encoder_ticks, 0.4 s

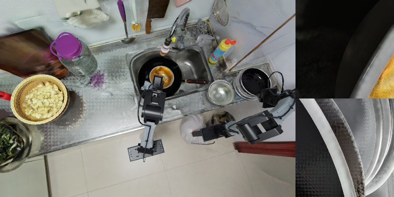R joints -74 79 59 -58 -25 27, 141 -466 145, 46 -6 -88, -87 13 -47, 3. L joints -24 127 57 9 5 -85, 390 39 -81, 40 -27 -88, 76 -44 48, 3. Camera 56 207 1085, 23 -6 -97, -25 -97 0
1201,2944,2721,1383,1760,2353,3,1774,3499,2698,2145,2103,1086,3

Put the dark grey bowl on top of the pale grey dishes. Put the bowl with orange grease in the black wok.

1208,2986,2736,1431,1729,2388,0,1769,3521,2724,2165,2079,1075,0
